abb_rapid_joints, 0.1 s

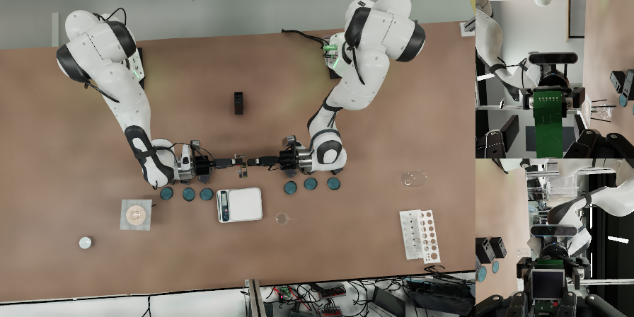R joints 44 22 -18 -124 115 100 126, 462 -19 285, -4 100 0, 1 0 100, 35. L joints -44 23 15 -123 -116 102 -126, 468 17 287, 0 -100 0, -3 0 -100, 68. Camera 584 -39 1525, -11 1 -99, 7 100 0
T_ROB_R: MoveAbsJ [44.3,22.0,-18.2,-123.8,114.7,99.6,125.8], vmax, fine, tool0;
T_ROB_R: g_MoveTo 35.4;
T_ROB_L: MoveAbsJ [-44.2,23.0,15.5,-123.1,-116.4,102.1,-126.4], vmax, fine, tool0;
T_ROB_L: g_MoveTo 68.1;

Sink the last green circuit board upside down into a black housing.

T_ROB_R: g_MoveTo 0.1;
T_ROB_L: MoveAbsJ [-44.9,23.4,15.1,-121.9,-117.4,104.3,-127.7], vmax, fine, tool0;
T_ROB_L: g_MoveTo 68.8;
